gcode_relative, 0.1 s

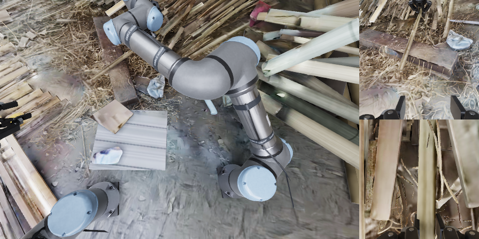R 824 20 117, 27 -21 -94, -83 -55 -12, 23. L 334 466 285, 62 -51 -60, -70 -70 -14, 60. Camera 75 -1 765, 33 -11 -94, -13 -99 7

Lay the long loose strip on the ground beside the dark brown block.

T1 G91 G1 X-31.9 Y43.5 Z7.9 A1.4 B0.6 C1.5 S0.0
T2 G91 G1 X0.0 Y0.0 Z0.0 A0.0 B0.0 C0.0 S60.2
